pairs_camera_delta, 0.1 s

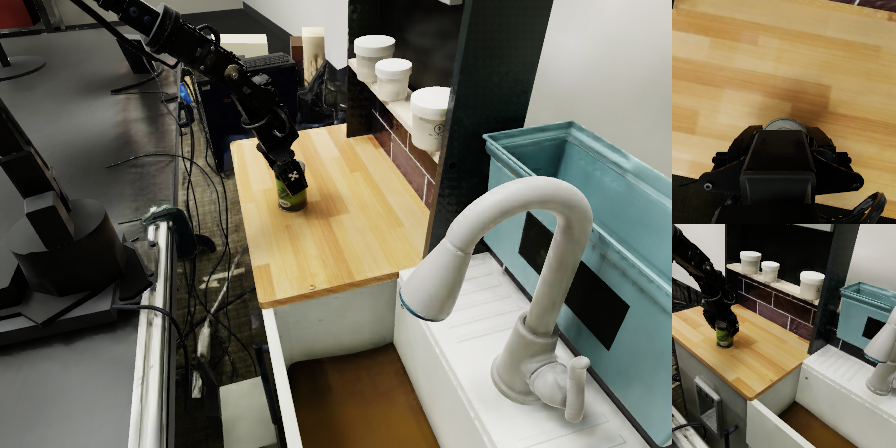R -63 -64 597, 33 64 70, 44 55 -71, 41. Camera 360, -4 -79 -61

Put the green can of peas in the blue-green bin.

position x=+1 y=+1 z=+1 rotation rx=-0.1 ry=-0.3 rz=+0.4 grip=-41
